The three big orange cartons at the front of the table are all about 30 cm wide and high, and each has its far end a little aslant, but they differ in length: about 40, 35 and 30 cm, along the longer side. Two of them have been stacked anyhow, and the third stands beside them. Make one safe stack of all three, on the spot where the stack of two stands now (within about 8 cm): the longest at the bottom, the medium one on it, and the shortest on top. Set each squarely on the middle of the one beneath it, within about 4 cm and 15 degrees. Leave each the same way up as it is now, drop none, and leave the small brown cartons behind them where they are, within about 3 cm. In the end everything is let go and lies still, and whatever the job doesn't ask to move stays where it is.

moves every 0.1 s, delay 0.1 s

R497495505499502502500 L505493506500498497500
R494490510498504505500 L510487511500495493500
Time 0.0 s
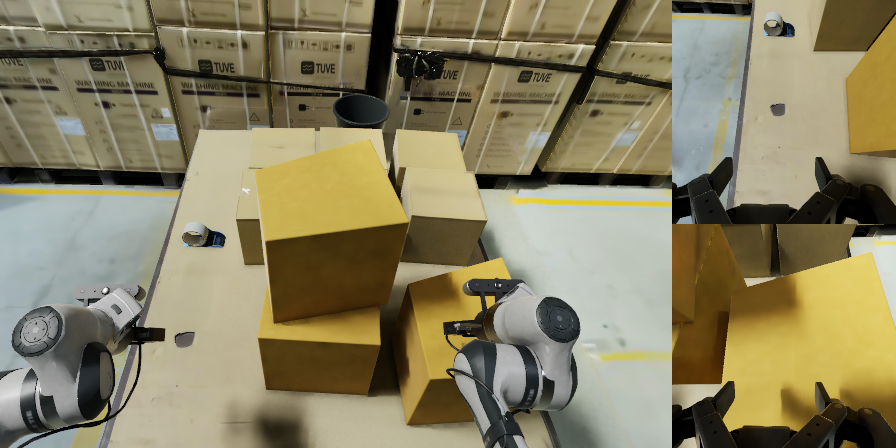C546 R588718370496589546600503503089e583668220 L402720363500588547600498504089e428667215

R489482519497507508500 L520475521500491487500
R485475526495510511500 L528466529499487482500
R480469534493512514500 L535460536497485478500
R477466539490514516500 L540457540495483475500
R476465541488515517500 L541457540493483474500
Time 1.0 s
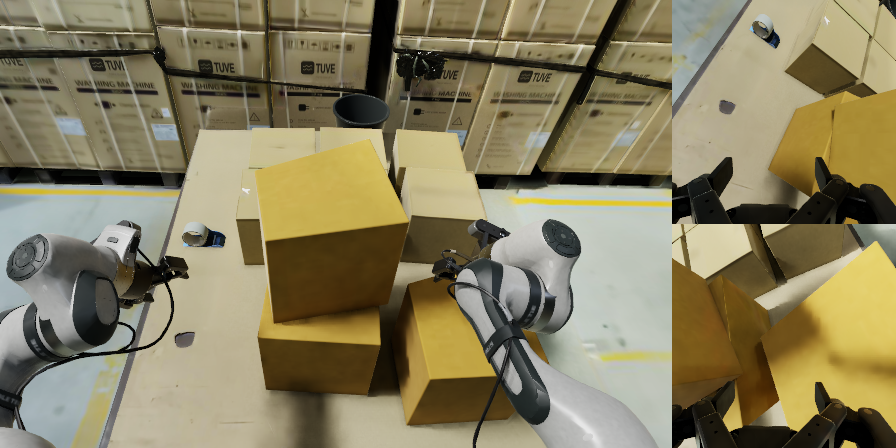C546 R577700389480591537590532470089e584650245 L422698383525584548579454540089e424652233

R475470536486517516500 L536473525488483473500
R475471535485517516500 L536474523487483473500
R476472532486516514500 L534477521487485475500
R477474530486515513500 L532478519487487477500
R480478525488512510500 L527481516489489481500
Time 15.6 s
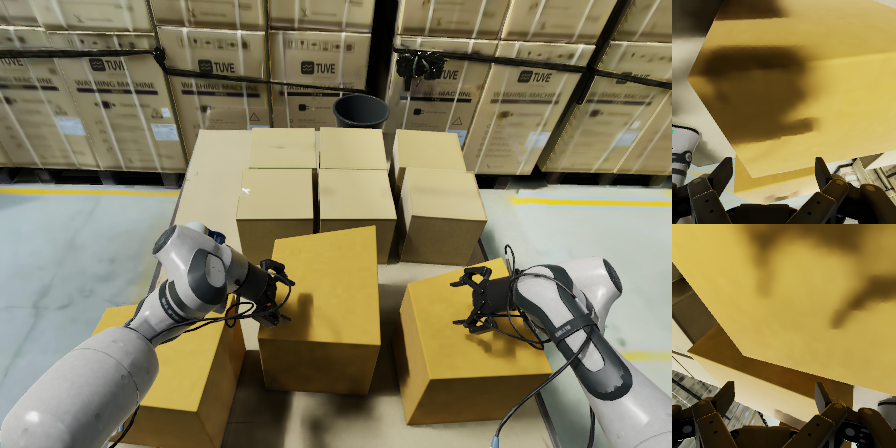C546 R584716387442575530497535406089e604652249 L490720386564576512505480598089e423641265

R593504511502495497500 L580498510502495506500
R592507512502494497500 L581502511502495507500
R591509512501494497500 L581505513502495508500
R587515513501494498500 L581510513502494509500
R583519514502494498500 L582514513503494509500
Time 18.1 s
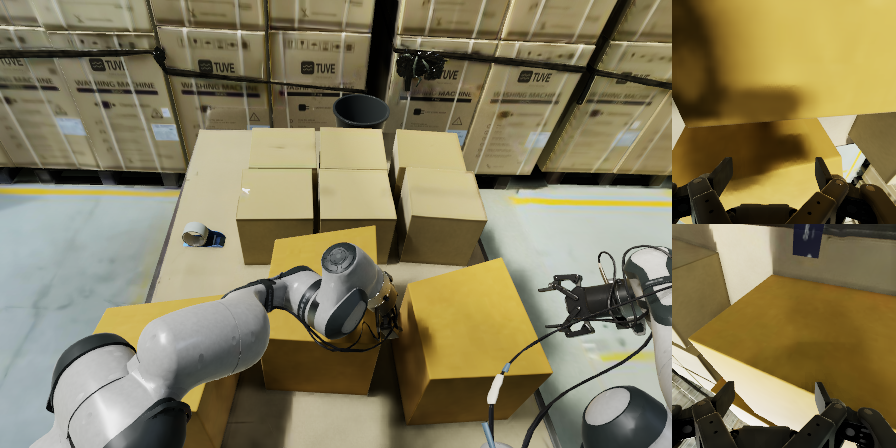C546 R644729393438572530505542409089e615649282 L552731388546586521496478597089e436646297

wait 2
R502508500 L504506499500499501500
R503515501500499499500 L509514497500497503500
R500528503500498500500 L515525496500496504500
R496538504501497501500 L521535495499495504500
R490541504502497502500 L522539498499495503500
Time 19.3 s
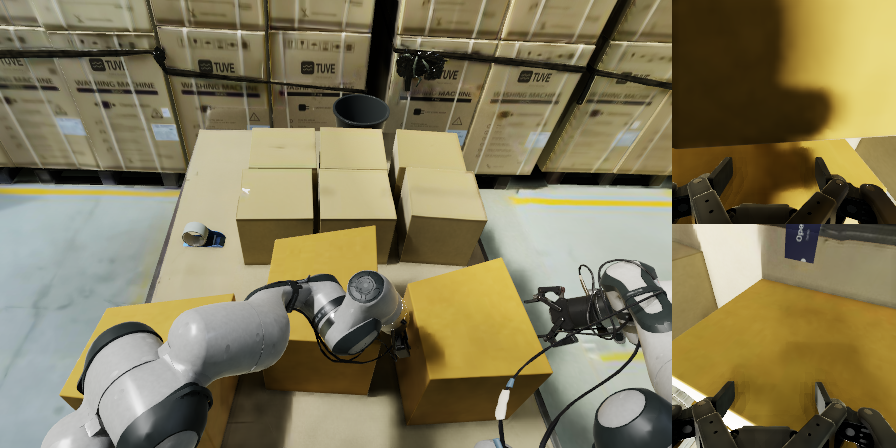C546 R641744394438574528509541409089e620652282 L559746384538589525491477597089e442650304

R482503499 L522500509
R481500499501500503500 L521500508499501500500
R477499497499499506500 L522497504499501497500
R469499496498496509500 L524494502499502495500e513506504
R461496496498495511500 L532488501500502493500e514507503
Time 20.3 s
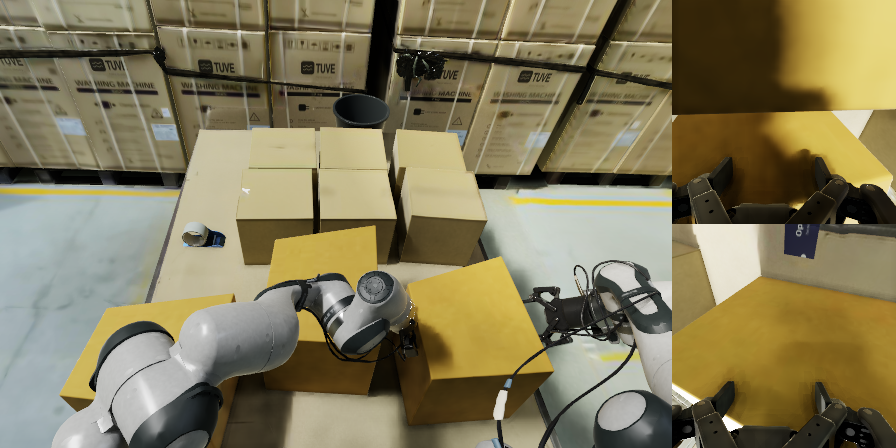C546 R639744395439574528508541409089e619652281 L564744384539588526492476597089e445651305

R454445496499492514500 L537431501501502490500
R454459494499492514500 L536443500500502490500
R454475493498493513500 L536459499500502491500
R454483492498493513500 L535469499499502491500
R454484492497493513500 L536473500499502491500
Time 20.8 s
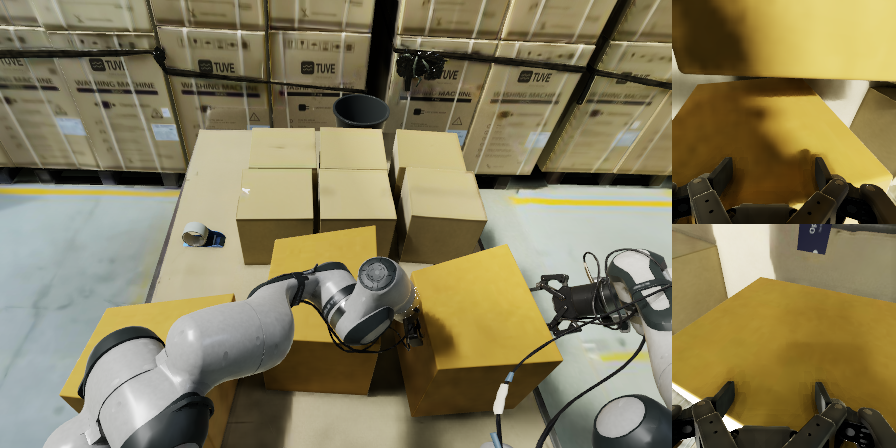C546 R639733396438573529508543410089e618651280 L565733385540587527491474596089e443649301

R454484492498493513500 L536473500499502491500
R454484493498493513500 L536473500499502491500
R454484493498493513500 L536472500499502491500
R453477492498493513500 L535466499499502491500
R452469491498493513500 L535459498499502491500
R451457489498493513500 L535447496500503491500
R450447488499493514500 L535437494500503490500
R448435487499492514500 L535425492501503490500
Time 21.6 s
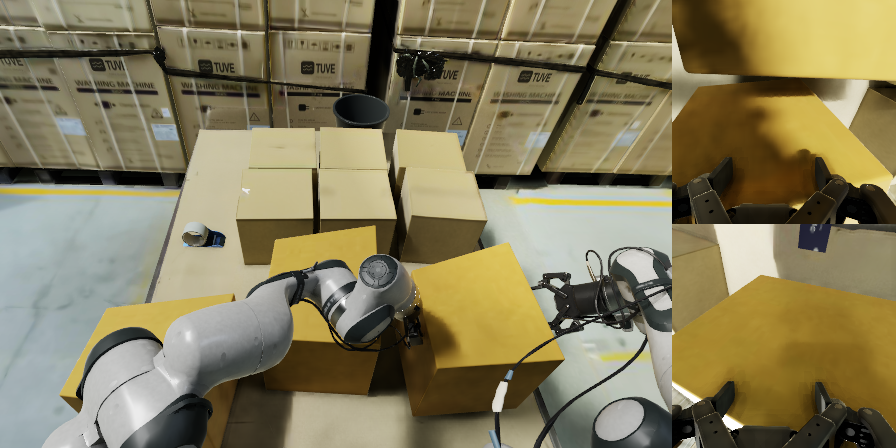C546 R639729395438573529508543410089e616650278 L564730385539588527492474596089e442649300

R446427485499492514500 L535418490501503490500
R445418484499492514500 L533410489501504490500
R444411483499492514500 L533404488501504490500
R444407482499492514500 L532400488501504489500
R444404481500492514500 L532398488501505489500
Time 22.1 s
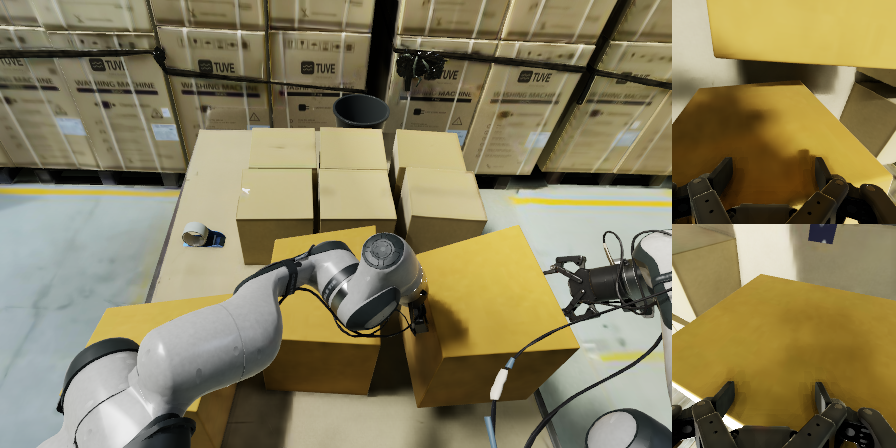C546 R637708393438573531508545411089e612648274 L563710382539588529492472596089e439646294

R444401480500492514500 L531398488501505489500
R444400479500492515500 L531399488500506490500
R442399479499491515500 L529401489500506490500
R440398480498491514500 L527402491499507489500
R433401482498491513500 L519408494499507489500
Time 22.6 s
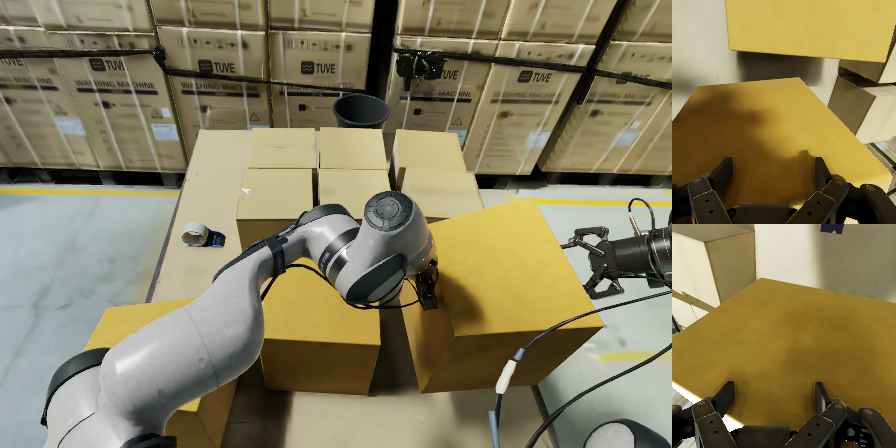C546 R634681390438572532508546412089e609647272 L560681379539587531491470595089e437644289

R426404485498492512500 L513412497498507489500
R414417489498492512500 L502424502498507490500
R405428492498492512500 L494435505498507490500
R393444495497492512500 L484451510498508490500
R384456496497493513500 L477463513498508489500
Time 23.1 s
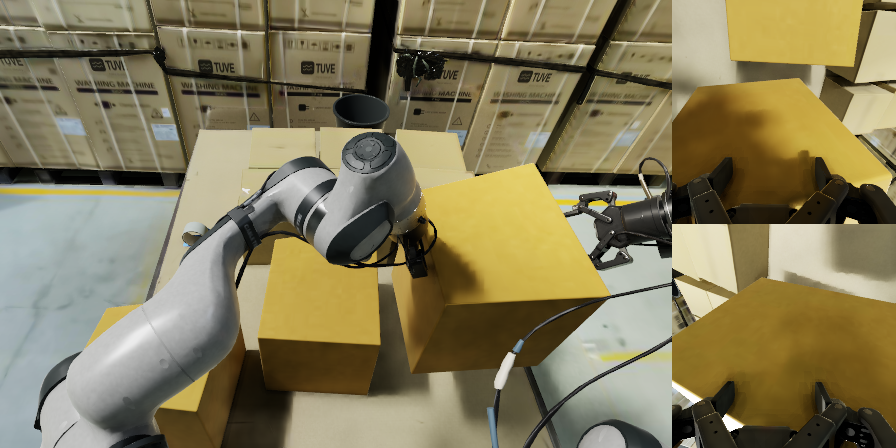C546 R623657391439572533507547412089e607646273 L548658381538587531492470595089e435644289

R378466499498493513500 L472472516499508489500
R374473500498493513500 L469478517500508490500
R372477500499493513500 L469482517500508490500
R372479499499493513500 L470483516500508490500
R372480499499494513500 L471484517500508490500
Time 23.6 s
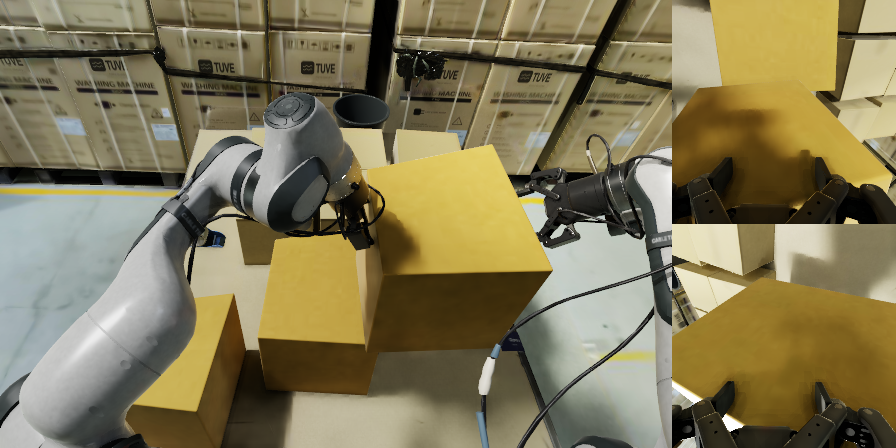C546 R597652399441573534505546411089e602645271 L522653391539588529495471596089e429642284

R373480499499494513500 L473485517500508490500
R376481499498494513500 L476485518500509490500
R379482499498495512500 L480485518500509490500
R385485499498495512500 L486487517500509489500
R389488500498496511500 L491488517500509489500
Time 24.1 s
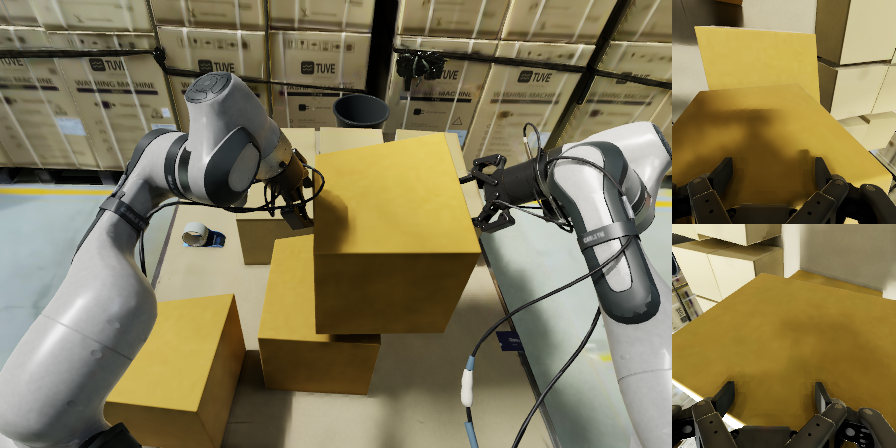C546 R569651407440572536503547412089e598644271 L494654402538588528498471596089e425641282

R395493499498496511500 L498490515500509489500
R400496499498496510500 L503491514500508489500
R408499497497496510500 L510495512500508489500
R414501496497496510500 L516497510499508489500
R422503493497496510500 L524500507499508489500
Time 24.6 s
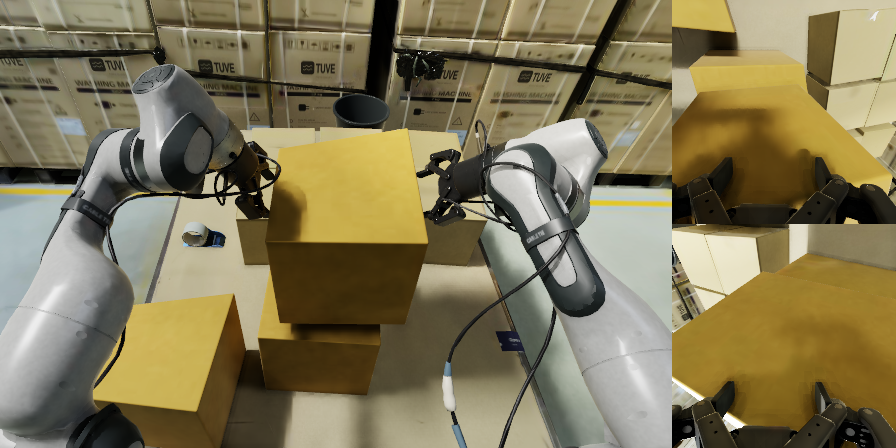C546 R549654413441571538501547412089e594643273 L474657410538588527500471596089e422641283

R427505491497496510500 L530501505500508489500
R434504488498496510500 L537500502500508489500
R440503487498495510500 L542499500501507489500
R444499485498495510500 L547495499501507489500
R447496485499495510500 L550493498502507489500
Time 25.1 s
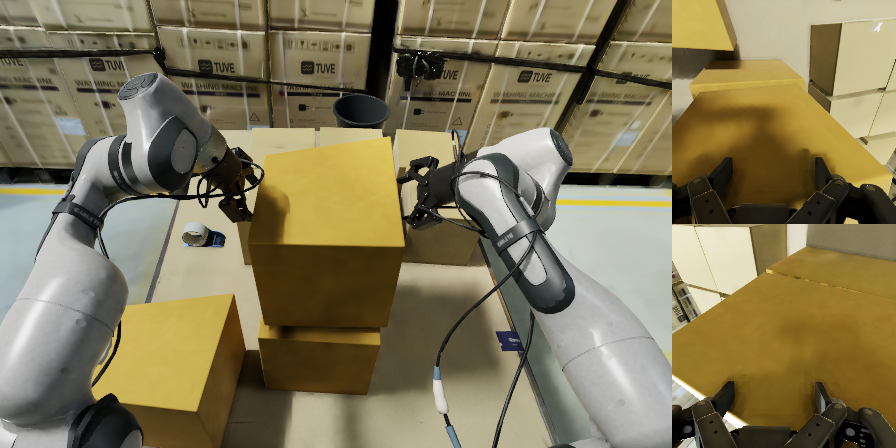C546 R541661416441572537500546411089e592642275 L466664413538589524501473596089e421642285

R449494484499495510500 L551491498502507489500
R449493484499495510500 L552490497503507489500
R452492484499495510500 L550489496502507489500
R454492483499495510500 L548489496502507490500
R455494483499495509500 L545491496502506491500
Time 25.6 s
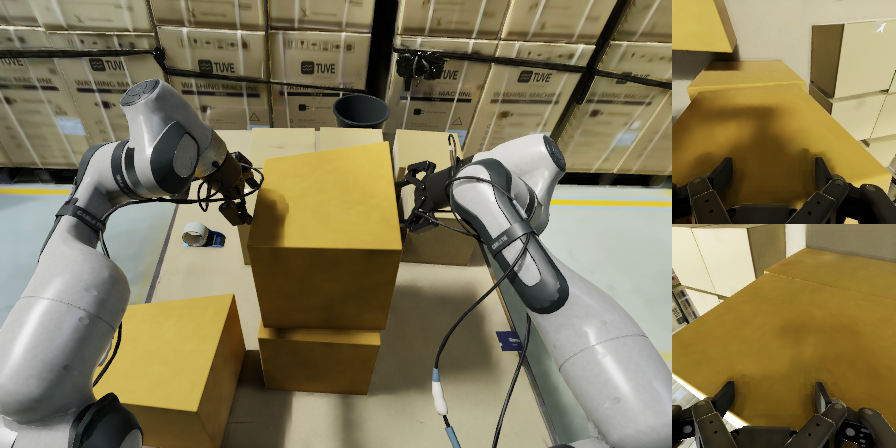C546 R541665417442572538500546411089e592642275 L466667414538589524501474596089e421642285

R457495483498495509500 L543492496502506491500
R457495482498495509500 L542492495502506491500
R457494481497495509500 L542492494501506492500
R456494481497495509500 L542492494501506492500
R456494481497495509500 L542492494501506492500
R456494481497495509500 L542492494501506492500
R456494481497495509500 L542492494501506492500
R456494481497495509500 L542492494501506492500
R456494481497495509500 L542492494501506492500
R472496488498497506500 L527495496501504495500
R487498494499499503500 L512498498500502498500
R501499497500499501500 L498499499500501499500
R516500500500500500500 L484500499500500500500
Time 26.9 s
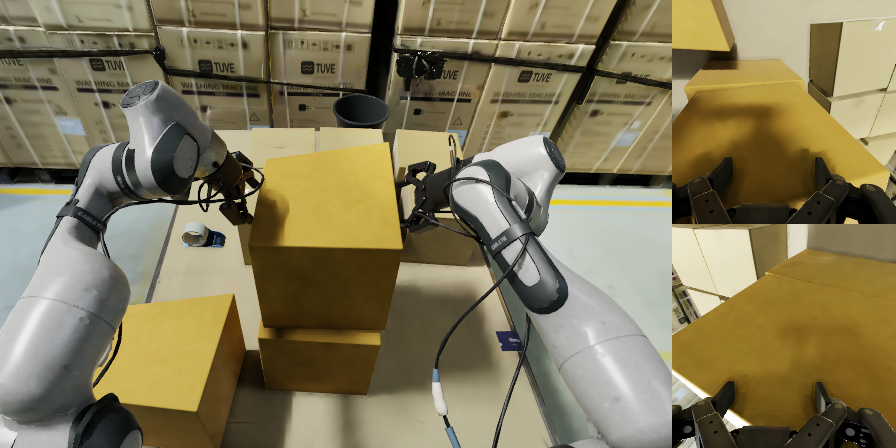C546 R541665417442572539500547412089e592642274 L466667415539589525501473596089e421641284

R519497489 L476504497502500500500
R517495476501500500500 L470508494503501500500
R514492454502499500500 L465514489506503500500
R515492436503499500500 L461519486508504499500
R511491417504500499500 L453524481510504499500
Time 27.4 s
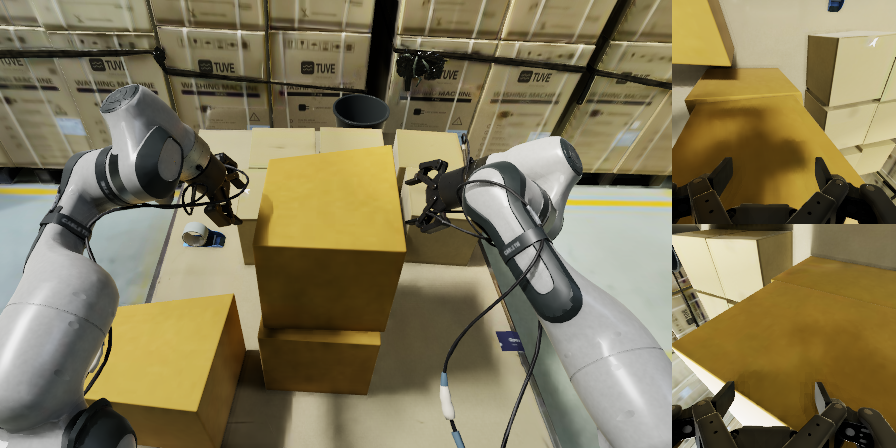C546 R547661414443571542499551414089e594644269 L456669415538588528498471596089e420641280

R508491404506501499500 L448527478511504498500
R494494399507502499500 L445530475511504497500
R483499399509503499500 L444531473512505497500
R467509409510504499500 L444531474513505497500
R456517422512505498500 L445531474513505497500
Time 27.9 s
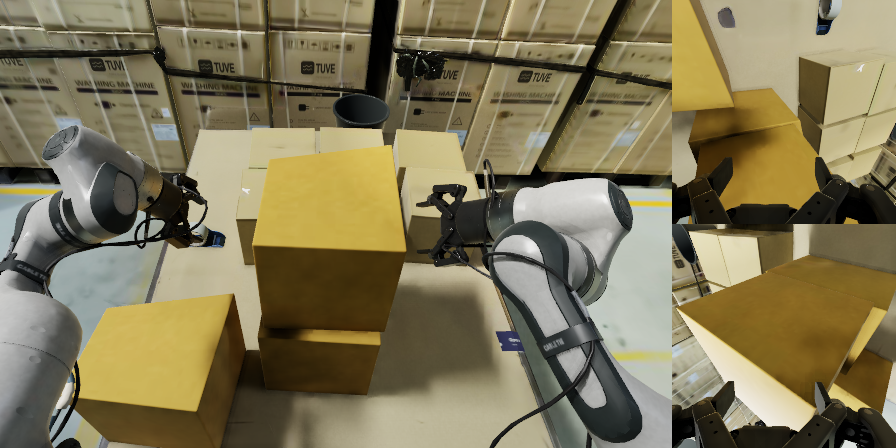C546 R546652384444566550501561420089e599654242 L433679410537585537499460592089e417641266

R444528440512506498500 L446530475513505497500
R436537453513507498500 L447529476513505497500
R432546468512507499500 L447528477514505497500
R430551477511507500500 L447527478514505497500e497507474
R433557487510507501500 L447527479514505498500e497506478
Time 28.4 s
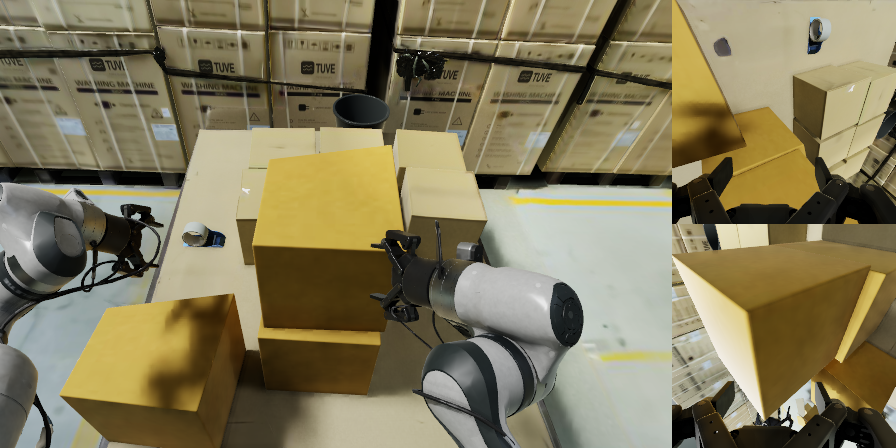C546 R521657363449558564502575433089e597669222 L409691402539579547500448586089e414643254

R435559493509506501500 L446526480514504498500
R438562499508506502500 L446525482514504498500
R439563502507506502500 L446524482515504498500
R439565506506505502500 L446524482515504499500
R440567509505505501500 L446524482515504499500
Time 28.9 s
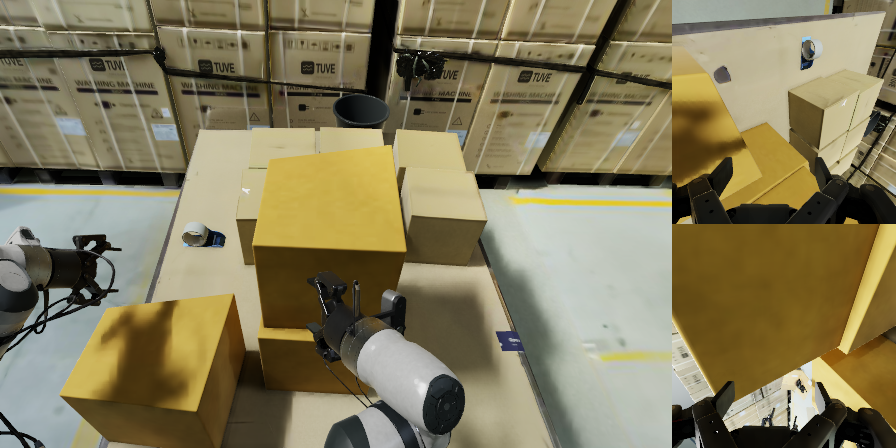C546 R493676358452547574500584446089e589672218 L386703394542571557500437578089e411645249

R442570513505505501500 L448527482516504499500
R444572516504506501500 L449530482517504499500
R451569517503506502500 L457532485516504500500
R457564517501505502500 L465533488515504500500
R466551516500504503500 L477527493513504501500
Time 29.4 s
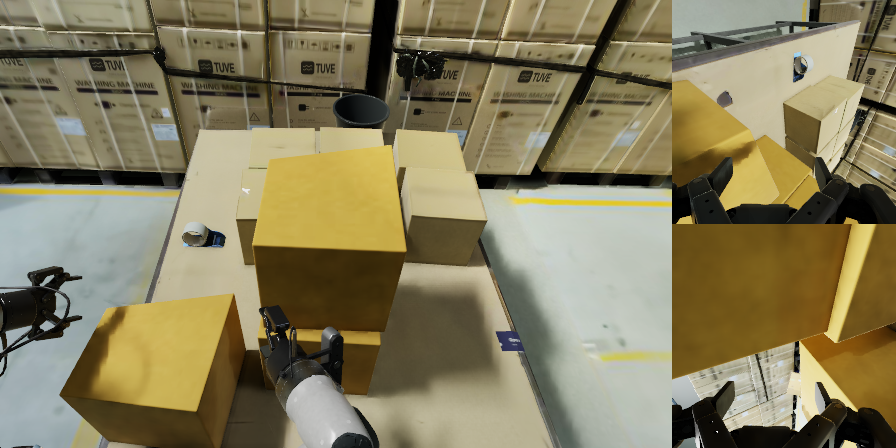C546 R470700358455540580500590455089e572667222 L365716384544560567501426567089e407646247

R473540514499504503500 L485522497512503501500
R485525512498504503500 L492511502509503501500
R493514510498503503500 L496503506507502501500
R500506509498503503500 L497497508505502501500
R502504508497503503500 L498494509504501501500
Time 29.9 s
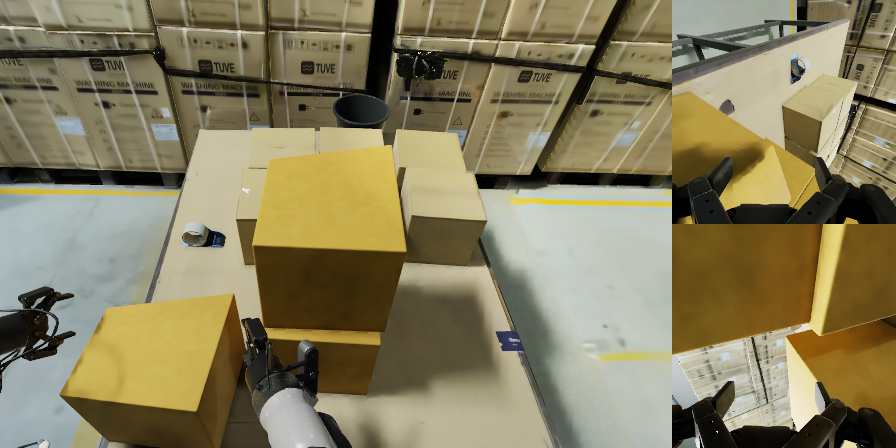C546 R461711360456538581500591458089e558666226 L361724380546555570502421561089e403647248

R503504508497503503500 L497494509504501501500
R504505508497503503500 L497494509504501501500
R503505507498503502500 L496495507503501501500
R502504505 L496496505
R501501503 L496497503
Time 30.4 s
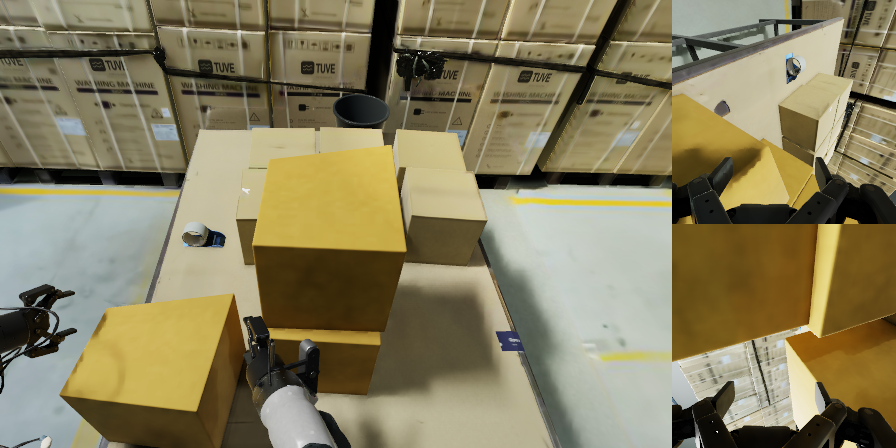C546 R462712361457539582497590456089e557666227 L361723381546553571503419558089e403647248

R500500500 L498498502
hold
hold
hold
L502500499
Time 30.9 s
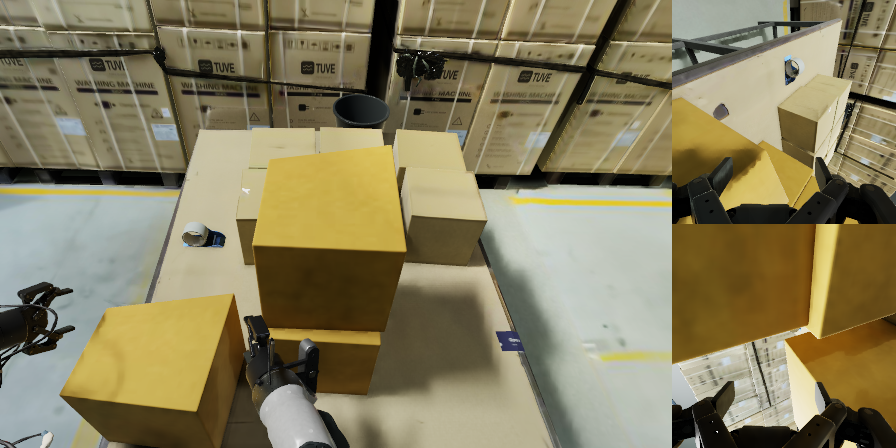C546 R462712362457539582496589455089e556666227 L360723382546553572503419558089e403646250

L502500499
L502500499
L502500499
L502500499
L502500499
L502500499
L502500498
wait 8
R496509501 L498506496502500500500
R491518502 L496513493504500500500
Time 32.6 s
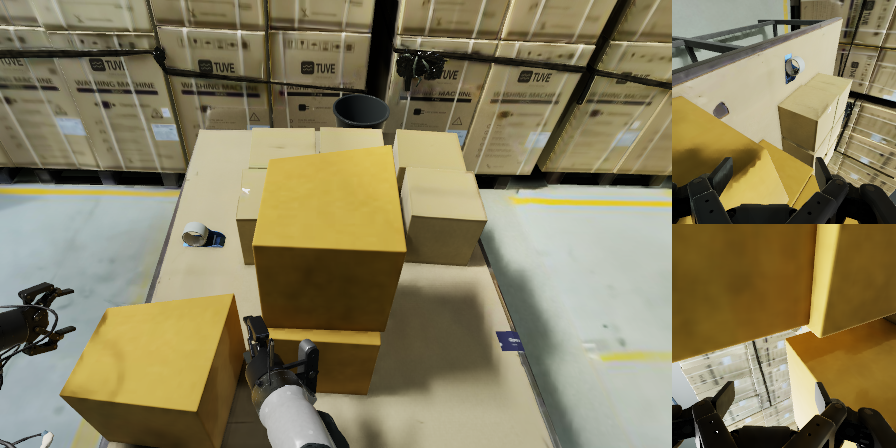C546 R462712362457538582496590456089e555667227 L360723382546553571503419558089e402646250

R483532503502501500500 L495524489506501500500
R477541506503501500500 L496533487508501500500
R472552508503501500500 L501542486510502500500
R468557509503501501500 L505548486510502501500
R469558508503501501500 L509548487509502501500
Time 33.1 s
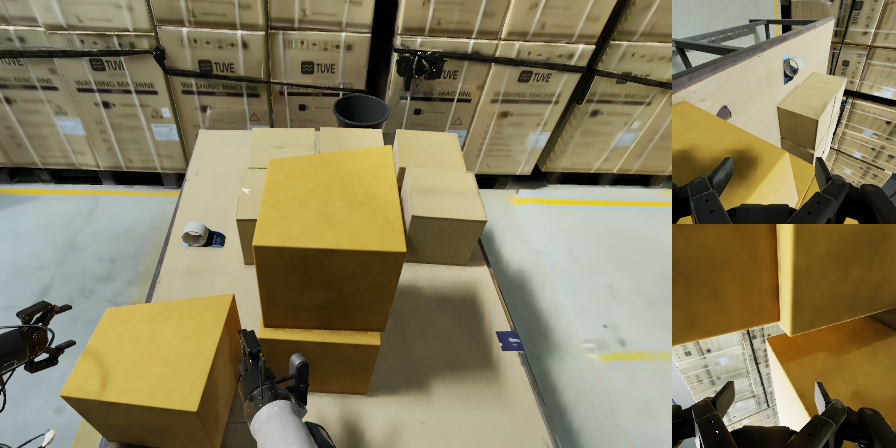C546 R456727361458538583497590457089e546671228 L359733377547546575503414550089e400647249

R471556507503501502500 L511545489508501501500
R474547506503501502500 L512538491507501502500
R475539504503500502500 L513533493505501502500
R476526503503500502500 L510525495503501502500
R477516502503499503500 L508519497
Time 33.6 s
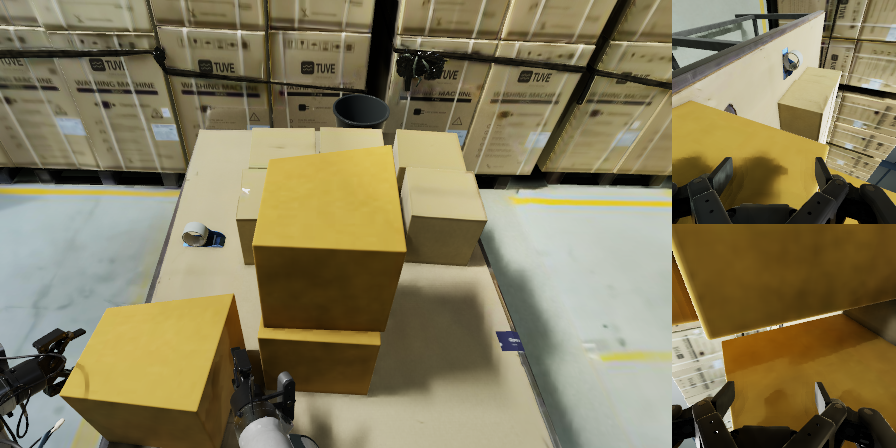C546 R450749362460538584498591458089e530681231 L364747372549537579503409541089e395648250

R474504502502499504500 L509512500501500503500
R471496503501499504500 L511507502501500503500
R470491502501498504500 L513505502501500503500
R471491500500498504500 L513503502
R470489495500497504500e495505502 L523503501500503500500
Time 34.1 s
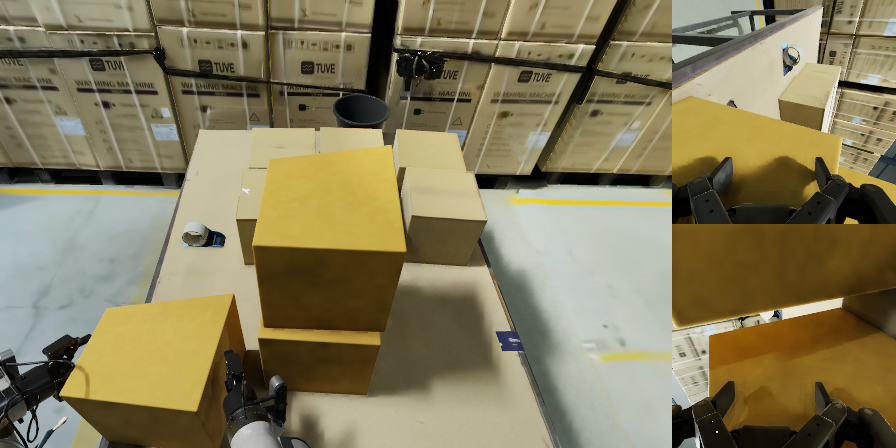C546 R445752363459535584496591460089e525687231 L368751371549536579504408539089e394648250

R467487489500495504500e498502501 L532504501500507498500
R465483487501494504500 L540502501501509497500
R459477485502493505500 L548499501501511496500
R459463485503492506500 L547485502503511495500
R458448486504492507500 L546470504504511495500
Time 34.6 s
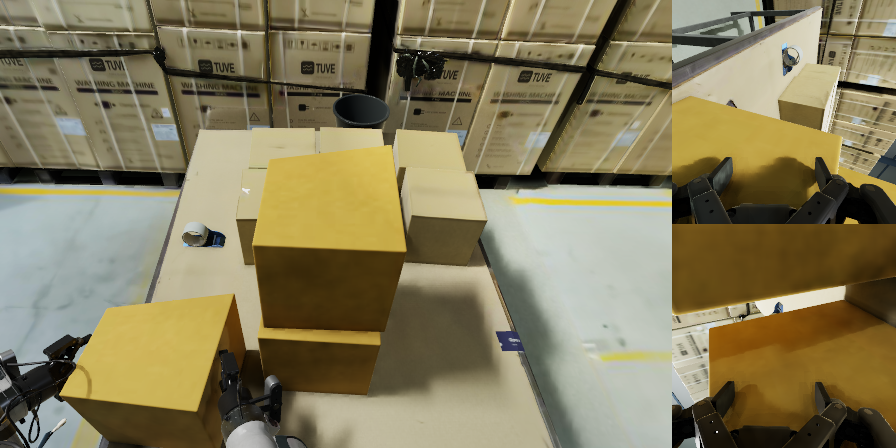C546 R443752363458535584495591460089e525687231 L368750371549536579504408539089e395649249

R459432486504492507500 L545454503504511495500
R457418485504492507500 L543440501504510495500
R455426483504492506500 L541448499503510494500
R455439482503491506500 L541462497503510494500
R456454483503491506500 L542477496502510494500
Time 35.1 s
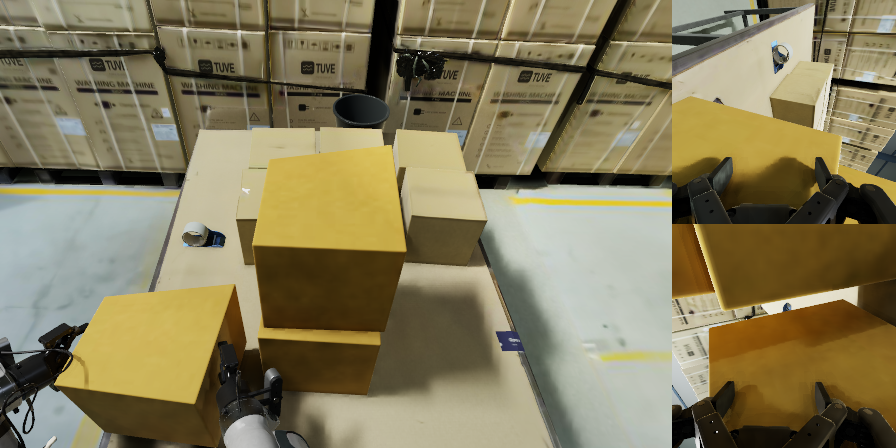C546 R443741363459533585494592461089e528686228 L369739372550535579505407537089e399649243

R458462485502491505500 L543485497501510494500
R459465487502491505500 L544487498501510494500
R459465487502492505500 L544488498501510494500
R459465487502491505500 L543488498501510494500
R458464487502491505500 L543488498501510494500
R458464487502491505500 L542488498501510494500
R459459491503491505500 L544482502501510494500
R459453495503491505500 L545477507502510494500
R459442503503491505500 L547467514502510494500
R458433509503490505500 L548459520502510494500
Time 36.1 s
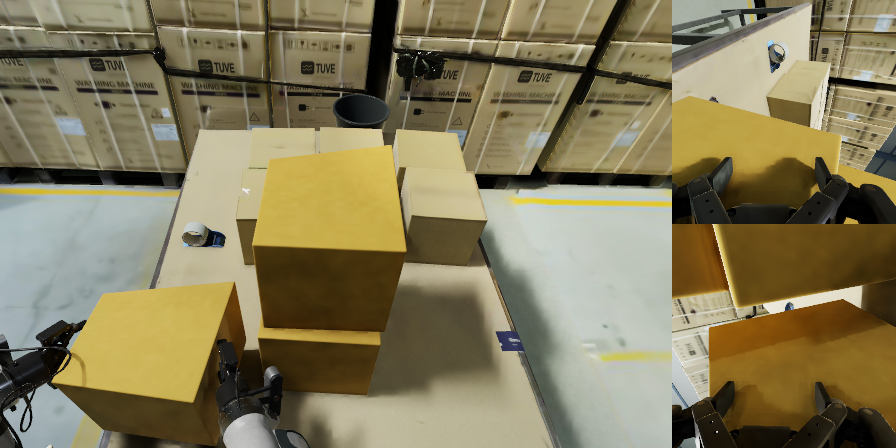C546 R444738363459533585494592462089e530684228 L370736373550534579505407537089e400650241

R458421516504490505500 L550447528502510494500
R458411520504490505500 L551438533503510494500
R457400522504489505500 L550427535503510494500
R455393522504489505500 L548419535503509495500
R454387518504489504500 L546413531503509495500
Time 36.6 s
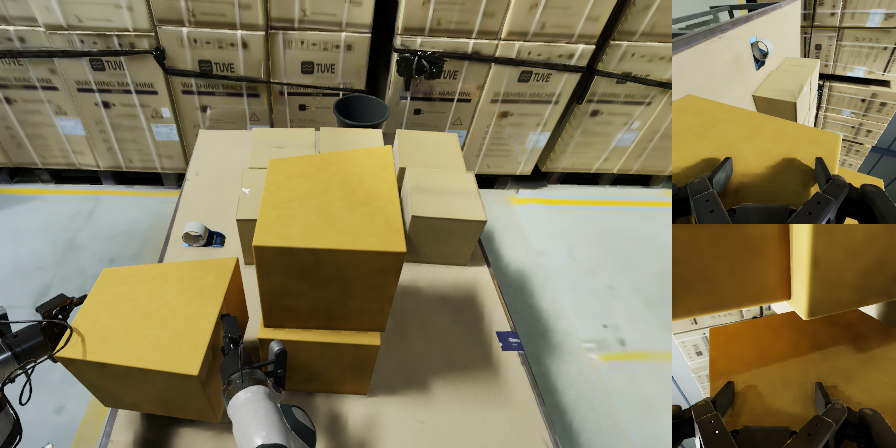C546 R446723373460531586494593463089e532676234 L372720382552533579506406535089e401650241

R453385513504490504500 L545409526503509495500
R453383505504490504500 L544406519503509495500
R452384498503490504500 L543405513502510495500
R452385490503490504500 L542404504501511496500
R453386486502490504500 L542403497500512496500
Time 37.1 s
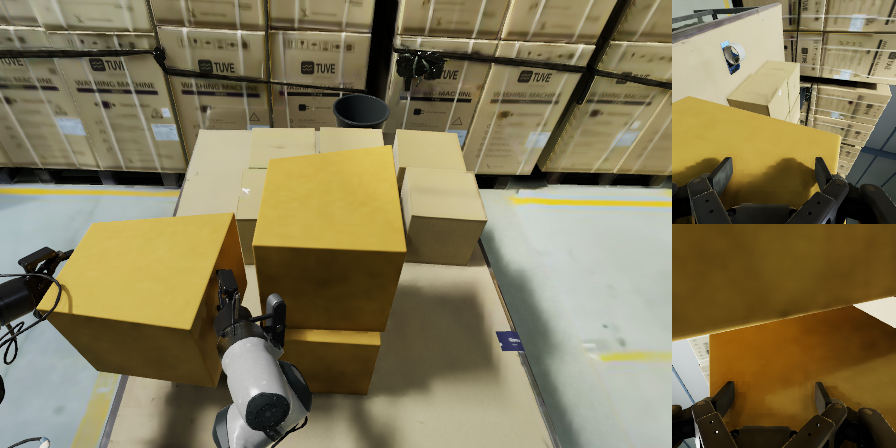C546 R445694382460530586494593465089e537667239 L371692392551530581505406532089e403650240

R454388482502491504500 L542403491500512496500
R455389479502491504500 L542403486500512496500
R455391476502491503500 L541404481499513496500
R456392473503492503500 L541404477499513496500
R457393470503492503500e498492513 L542405474499513497500
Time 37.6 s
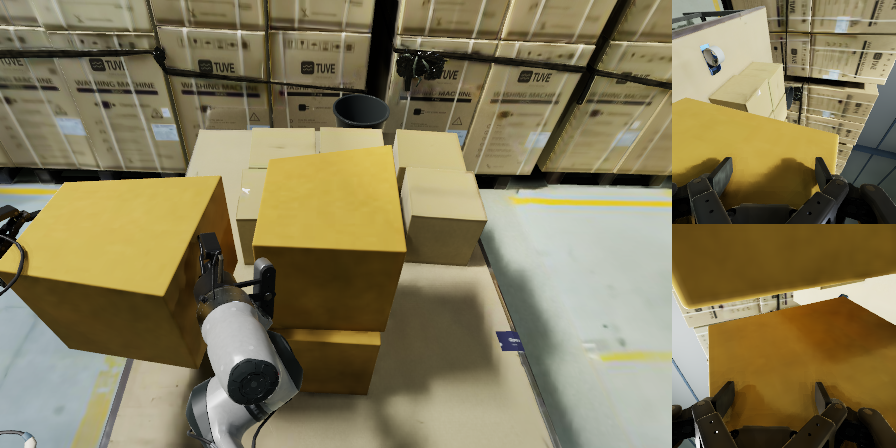C546 R441665379458530586493593464089e541664239 L367662390551529581505405531089e404650240

R459395468503493502500 L543405473498513497500
R462395469503493502500 L545405473498513497500
R465396471503494502500 L547404475498513497500
R470396475504494502500 L551404478498513497500
R474397478503494502500 L555403481498513497500
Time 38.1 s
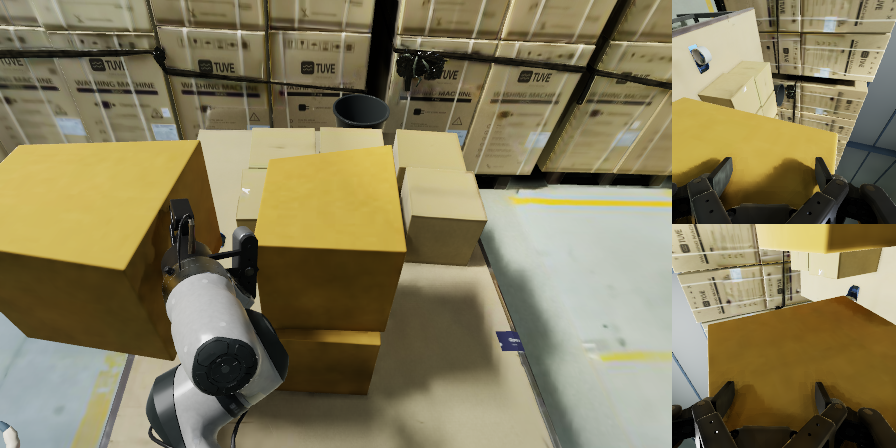C546 R437636370457530585493593464089e541663239 L363633381551529581506405530089e404650241

R482397482503494503500 L562402485497514497500
R487397486503493503500 L568402488497514496500
R497399492502492503500 L579404493497513496500
R506401497502491503500 L587406497497513496500
R517408504502491503500 L601412502496513496500
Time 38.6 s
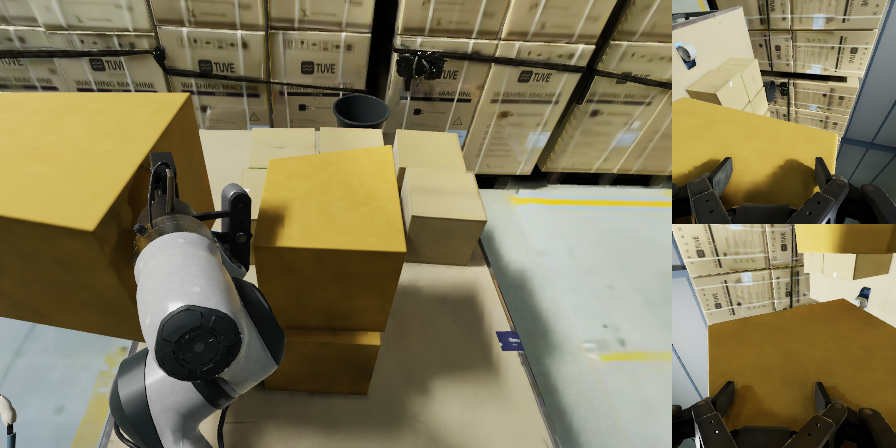C546 R440609365460530587493593464089e540660245 L366605376552529580507405530089e402647248

R526414509502490503500 L611418507497513496500
R535426517502489503500 L622430513497512496500
R540436522503489503500 L629441516497512496500
R543447526503488503500 L633452518498511496500
R542456528503487503500 L635460519498510496500
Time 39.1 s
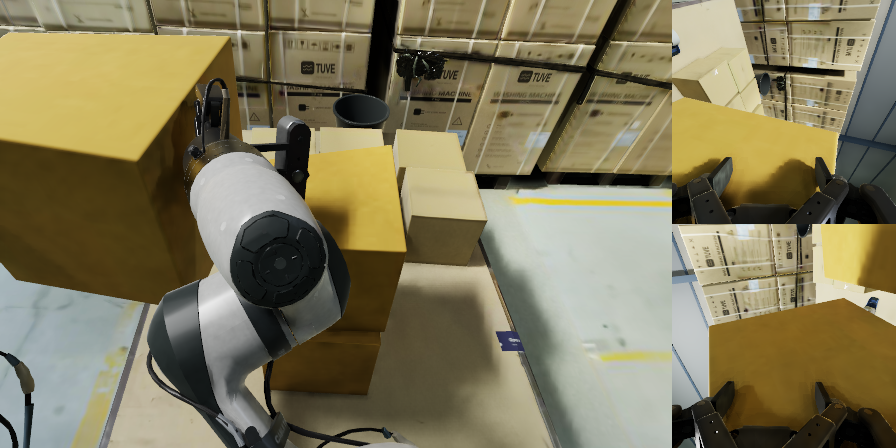C546 R460588370461531587492593464089e547653254 L386585382553530579507405531089e404644257

R540463530503486503500 L635467519498508496500
R537469532503485504500 L635471518498508497500
R535474535502485504500 L634476519498507497500
R534477537502484504500 L634479519498506497500
R532480540503484504500 L633483520499506497500
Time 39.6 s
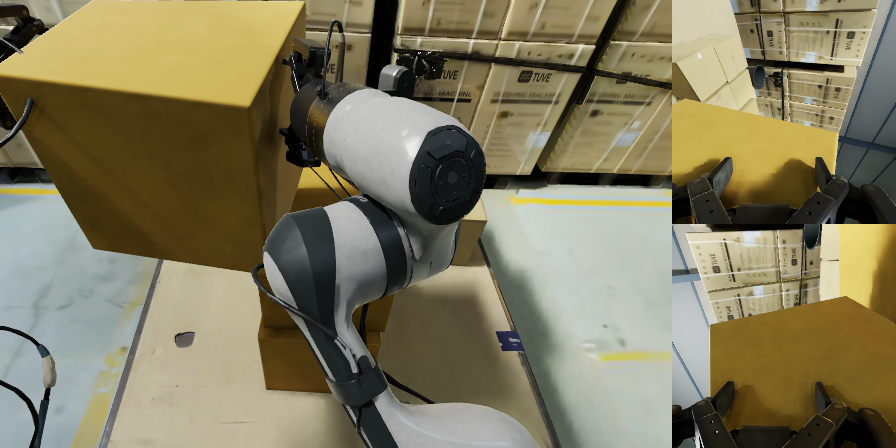C546 R488578381459531586494593463089e557647257 L415577393552530580506406532089e410642261

R530483542503484504500 L633485521499505497500
R528487544503484504500 L631490522499505496500
R525491546503485504500 L630493523499505496500
R521496547503485504500 L627498524500505496500
R518499547502485504500 L624502525500506496500
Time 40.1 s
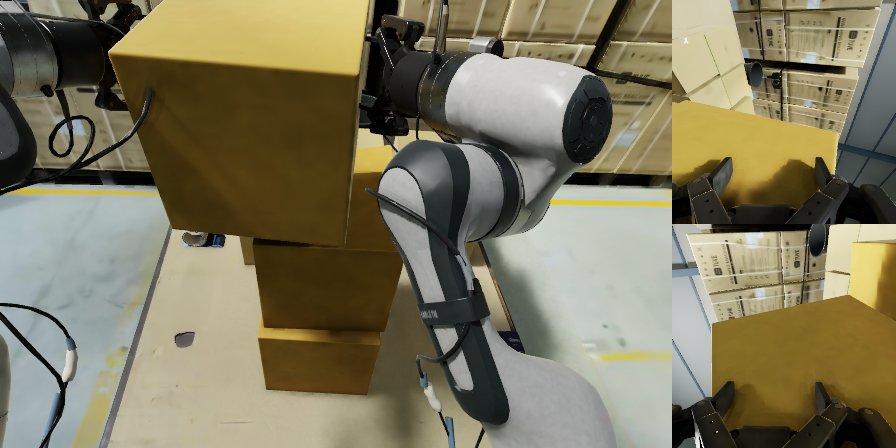C546 R516576397455531584496593464089e566644263 L442576405547531582504406534089e416641266

R509504542502486504500 L616506522501506496500
R502507537502487504500 L609509519501507496500
R489508529502488504500 L597511512501507497500
R481509522502488504500 L588512506501507497500
R469504513503489505500 L576506497501508497500
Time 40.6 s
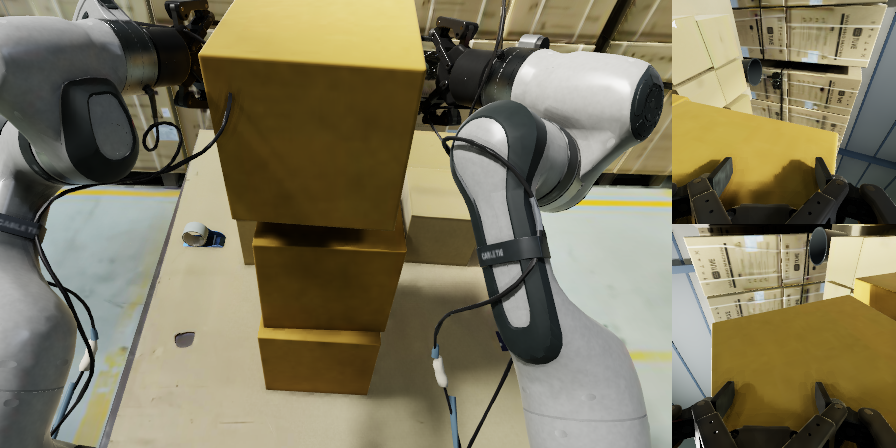C546 R536581411452532582498593463089e571642269 L462582417545532583503406535089e420641273

R461498507503489505500 L568500491501508496500
R455493503503490505500 L563495488502508496500
R454490501503490504500 L561493487502508496500
R454490501503490504500 L561493486502508496500
R455490501503490504500 L562493486502508496500
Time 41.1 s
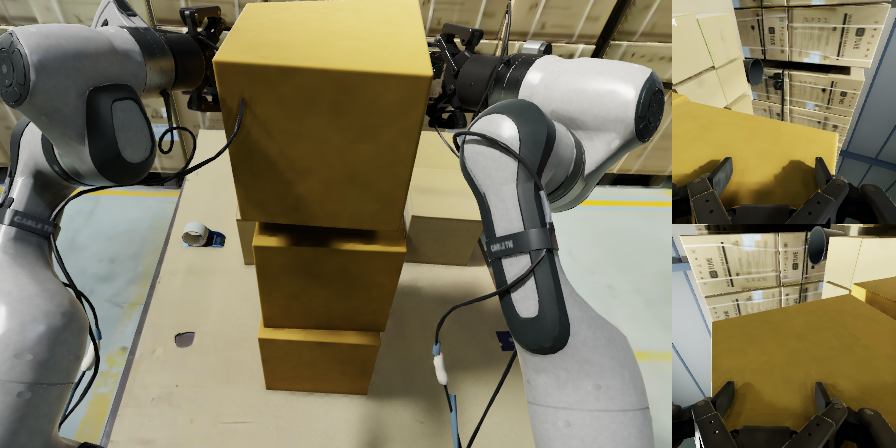C546 R538584413451532581498593463089e572642269 L464584419545532583502406535089e421641274

R456490501503490504500 L563493486502508496500
R456490501503490504500 L563493486502509496500
R460495505503490504500 L567497488502508496500
R464500510504489504500 L571500490502507496500
R466507512504489504500 L572506492502506496500
R466512514504489504500 L572510492502506496500
R464512512503490504500 L569511491502507495500
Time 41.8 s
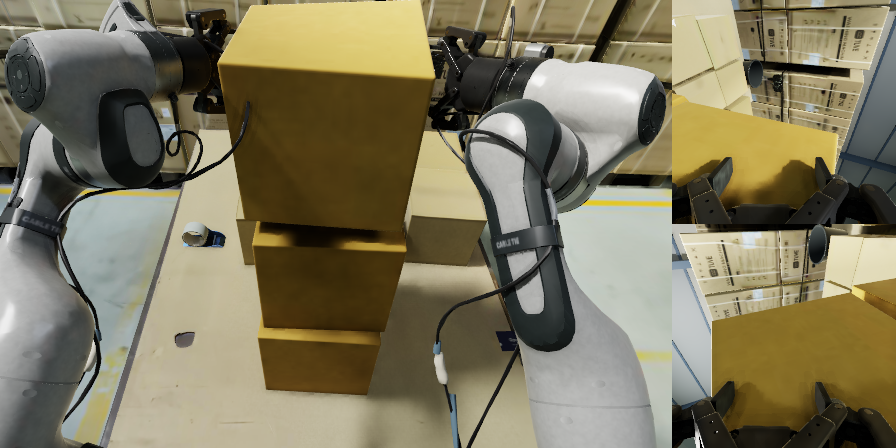C546 R541586415450531581498593463089e573642269 L466586420543532584502406535089e421641273

R461511509503490503500 L566510489502507495500
R458507505503490503500 L563507485502507495500
R457505502503491503500 L561504483502507495500
R458503500503491503500 L560502482502507496500
R459502499503492503500 L559501482502508496500
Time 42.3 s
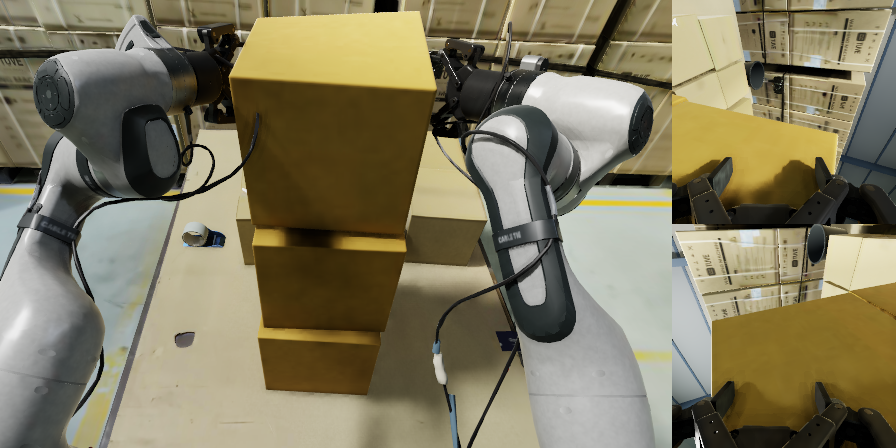C546 R542592418449531580499593463089e573642269 L468592423542532585501406535089e421641272

R461500499503492503500 L558499483502508496500
R464499500503493503500 L556499484502507496500
R466499501502493503500 L554498485501507497500
R468499502502493502500 L552499486501507497500
R467499502502493502500 L552499487501507497500
